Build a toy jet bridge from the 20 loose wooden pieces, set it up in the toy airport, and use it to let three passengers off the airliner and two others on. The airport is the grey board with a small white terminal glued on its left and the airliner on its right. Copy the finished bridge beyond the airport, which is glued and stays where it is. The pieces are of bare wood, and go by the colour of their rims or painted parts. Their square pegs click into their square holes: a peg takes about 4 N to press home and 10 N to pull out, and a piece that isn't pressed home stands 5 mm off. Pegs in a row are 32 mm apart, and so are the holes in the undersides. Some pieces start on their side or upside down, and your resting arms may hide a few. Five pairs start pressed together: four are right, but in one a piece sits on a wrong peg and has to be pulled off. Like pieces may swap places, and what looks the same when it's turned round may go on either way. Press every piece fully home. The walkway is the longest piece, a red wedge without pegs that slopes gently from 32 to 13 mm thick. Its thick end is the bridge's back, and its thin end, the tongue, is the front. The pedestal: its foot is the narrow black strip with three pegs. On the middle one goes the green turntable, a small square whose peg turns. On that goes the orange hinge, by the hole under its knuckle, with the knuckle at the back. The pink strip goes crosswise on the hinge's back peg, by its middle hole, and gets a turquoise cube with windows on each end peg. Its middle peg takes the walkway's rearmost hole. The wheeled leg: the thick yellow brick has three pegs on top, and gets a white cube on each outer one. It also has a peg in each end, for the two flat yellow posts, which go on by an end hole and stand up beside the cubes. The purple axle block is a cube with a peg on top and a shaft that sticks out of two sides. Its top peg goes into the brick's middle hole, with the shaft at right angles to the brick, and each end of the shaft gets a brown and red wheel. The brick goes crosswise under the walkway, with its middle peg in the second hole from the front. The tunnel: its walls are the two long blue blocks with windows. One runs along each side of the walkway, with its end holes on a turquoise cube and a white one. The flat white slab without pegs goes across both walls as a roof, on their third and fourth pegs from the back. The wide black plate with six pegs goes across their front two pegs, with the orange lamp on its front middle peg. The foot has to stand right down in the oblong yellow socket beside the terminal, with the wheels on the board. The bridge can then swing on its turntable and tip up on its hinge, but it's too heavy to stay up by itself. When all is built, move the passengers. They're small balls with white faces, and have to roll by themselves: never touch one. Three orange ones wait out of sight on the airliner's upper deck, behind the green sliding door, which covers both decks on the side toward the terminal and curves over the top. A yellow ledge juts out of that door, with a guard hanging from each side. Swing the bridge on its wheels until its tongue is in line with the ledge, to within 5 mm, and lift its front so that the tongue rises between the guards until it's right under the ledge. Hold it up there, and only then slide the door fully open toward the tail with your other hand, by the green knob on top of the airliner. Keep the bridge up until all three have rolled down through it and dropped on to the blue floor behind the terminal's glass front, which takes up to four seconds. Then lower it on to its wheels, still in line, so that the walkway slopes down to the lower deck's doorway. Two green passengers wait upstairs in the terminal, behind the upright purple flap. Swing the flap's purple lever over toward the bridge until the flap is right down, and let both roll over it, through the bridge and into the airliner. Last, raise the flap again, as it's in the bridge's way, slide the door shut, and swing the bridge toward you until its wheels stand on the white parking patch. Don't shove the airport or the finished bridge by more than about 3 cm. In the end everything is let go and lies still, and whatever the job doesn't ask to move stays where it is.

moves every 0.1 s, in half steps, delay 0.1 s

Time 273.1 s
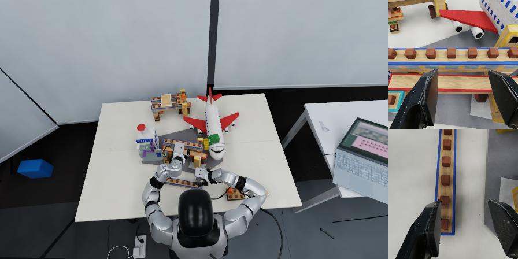C559 R492773337430571512513496599051e561733308 L475747369513551585599499485055e438740305

R562484513508490498528 L494520448
R584484519510492494518 L490532434
R552484514508492498500 L497518454
R555486509509492496500 L497518454
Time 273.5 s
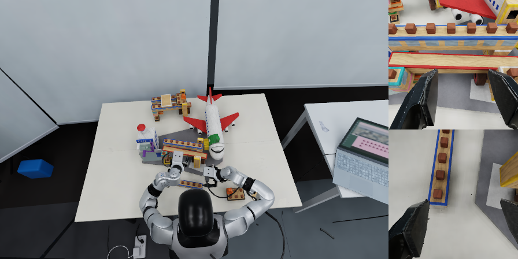C559 R503771338431572510507493599079e567727303 L473751360513551585599499485055e435746298

R566490506510488492500 L494524448500502500500
R587490505512488488500 L490534434e490538443
R556490508510490494500 L497520454e497528461
R558492504509490493500 L495520453
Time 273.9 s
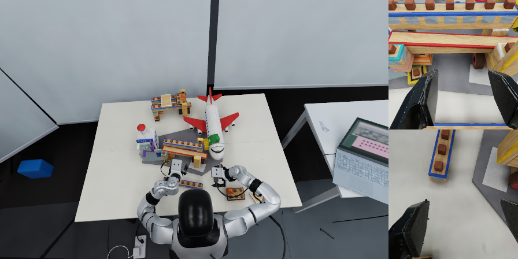C559 R514770337434575508499489599079e571723298 L472755351515551585599499484055e432750290

R567494500509486489500 L491524448
R589496499511486486500 L489536433
R563494503511490490500 L494520455
R563494500508488491500 L496520456
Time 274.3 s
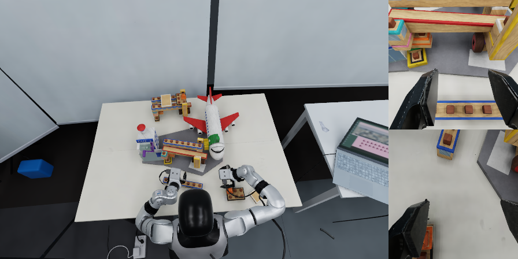C559 R525770335438578505490486598079e574719293 L470760342514551585599499484055e431754281

R572494496505486487500 L494526448
R590496493506484482500 L490536434
R567496498507490488500 L494520455
R566498495506490485500 L499518474503502502500
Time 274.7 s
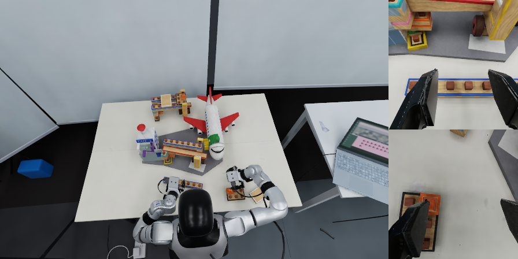C559 R536770333443582500479485597079e575716291 L469765333514551585599498485055e430756269

R574500488506488482500 L502524485
R591500484503484479500 L501540479
R568498491504490486500 L503530483e493490473
R568500487502490485500 L504518489e489490487
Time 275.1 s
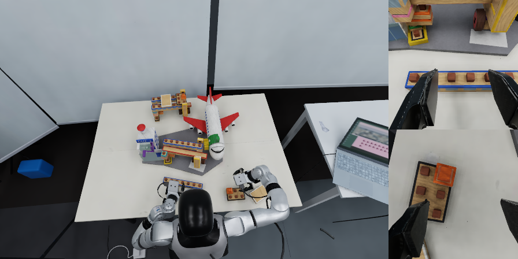C559 R547771330450587496468486594079e575714289 L468768330514549586599500484055e430756263

R577502480501488479500 L505512491
R592502473499484474500 L506512490495500497500
R569500482500490481500 L503512490
R567502481499492483500 L504512489494500499500
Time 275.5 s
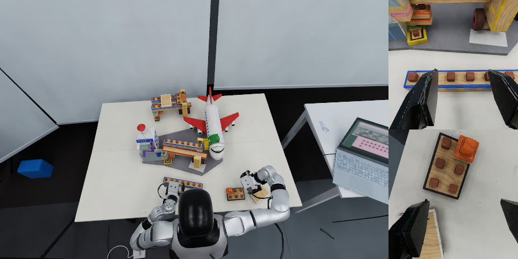C559 R557772327459591492458489590079e575714288 L468768330514549586599500484055e428755262

R568502480499492483500 L503510490
R573504476498490480500 L504508493e490490501
R562504478497492482500 L504504498e488490505
R550504483496494486500
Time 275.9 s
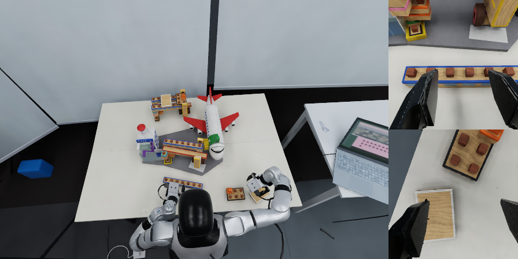C559 R566772323468594489451493587079e575714288 L468769329514550585599500484055e428754261

R540508487497498489500
R534510490499500490500
R529510490501500491500
R527510490500500493500
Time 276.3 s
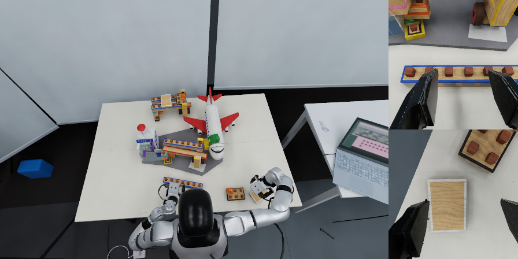C559 R571774321473595486447497584079e575715288 L469770329514551585599499484055e427754262

R526510492499502495500
R526510492500502493500 Le490490506
R526510492500502493500 Le489488507
R523506493500502493500
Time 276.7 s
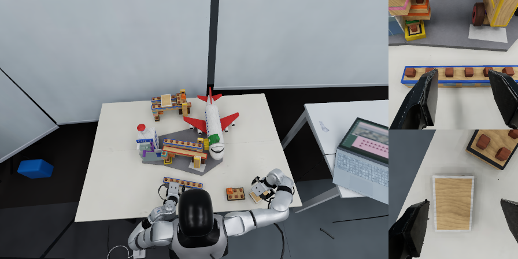C559 R573776320475596485445499583079e575716288 L468770329514550585599500484055e427753262

R521502496499504495500
R515498498500504496500
R514498499499506497500
R513496498500504496500
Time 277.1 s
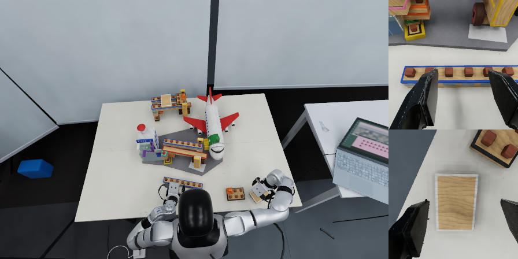C559 R574777319476596485444499583079e575717289 L469770329514550585599499484055e426752263

R513496498499504497500
R510496499
R507498500
hold
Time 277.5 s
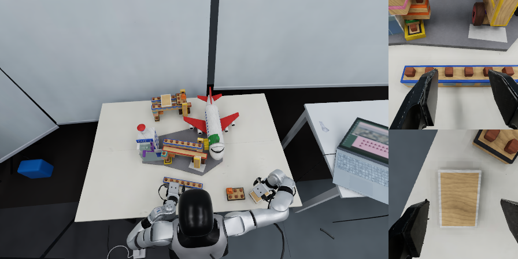C559 R576776319478596485445500584079e575717289 L469770329514551585599499484055e426752263

hold
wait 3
R500522496 L500518512
R499544490500502500500 L500538523
R500556488 L501548531
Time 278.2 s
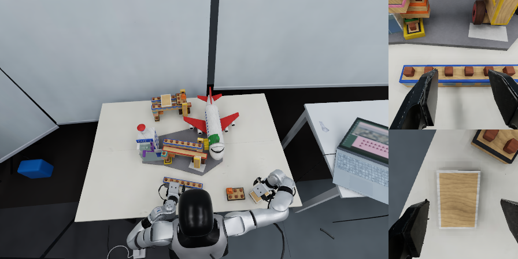C559 R575778319476596486446499584079e575718289 L469771330514551585599499484055e426753263

R502554489499502495500 L503546530
R500542496 L503536523
R503532495 L504526516
R502518497 L502512508
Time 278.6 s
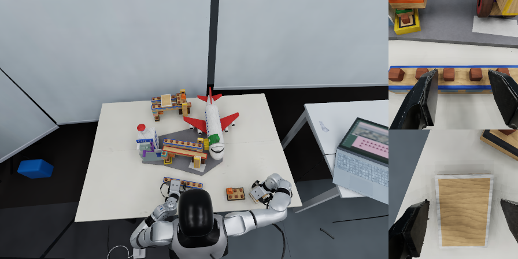C559 R575786318477596486447500585079e575721289 L469779334514551585599499484055e429755264

R504508498 L504502505
R506502497 L502498504
L502498504
R501502498500500500471 L503496502501502498476
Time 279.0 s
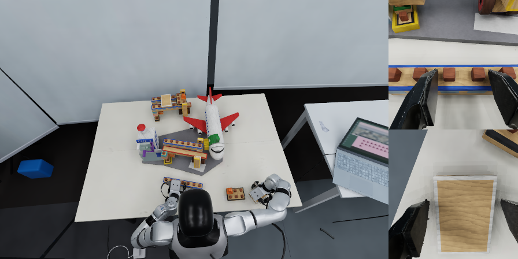C559 R575788318478596486447500585079e575722289 L469781335514552585599499484055e429756264

R501502498500500500471 L502496501501502498476
R501502498500500500482 L502496501503500499486
R501502498498500499488 L501496503503500499487
R501502498498500499488 L499496502503500499487
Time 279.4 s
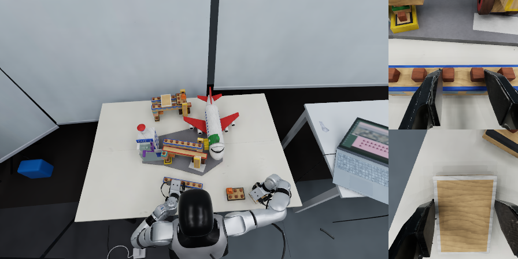C559 R575788318477596486447500585063e575723289 L469780335514551585599499484045e429756264

R501502498500500500488 L500498500501500498487
hold
hold
R498468499 L497466501498500499490
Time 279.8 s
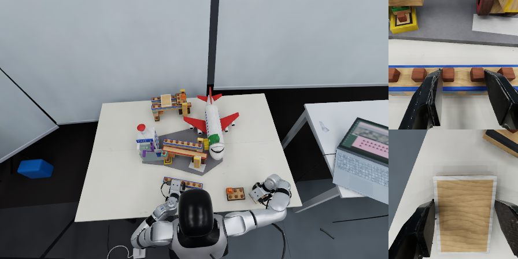C559 R575788318477596486447500585063e575722289 L469780335515551585599498484045e429755264

R499436497 L494436499
R495442501 L479424492483504493490
R491468507 L463434488471506490490
R492492505 L465456489471504490490
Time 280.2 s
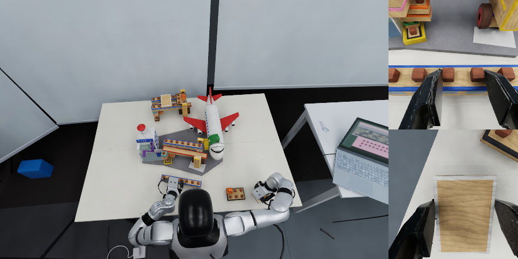C559 R576781317478597485447501585063e576717287 L466771335515554583599497484045e426752268

R497492505 L465460507483498493490
R497492505 L457462526491492499490
R497494505 L437456539494488506490
R497494505 L457472526495492504490
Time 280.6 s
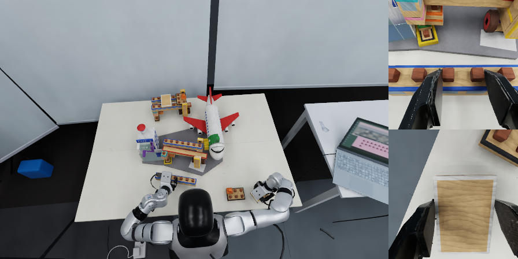C559 R575781317477596485447501585063e576717287 L459763337516561578599494484045e420744272

R500496504 L457476533502490513490
R499496502 L455472545508490521490
L453474544507488523490
L468476542506484517490
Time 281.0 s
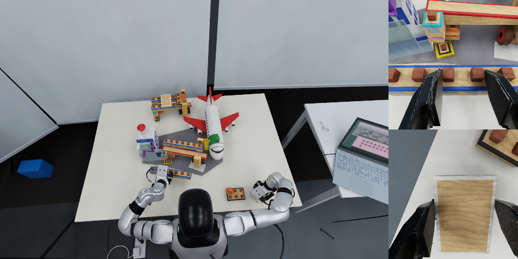C559 R575780318477596486447500585063e576717287 L453757344508559580599502488045e418739278

L487470546507480509490
L502464555511474493490
L511470553511470481490
L512470554514468473490
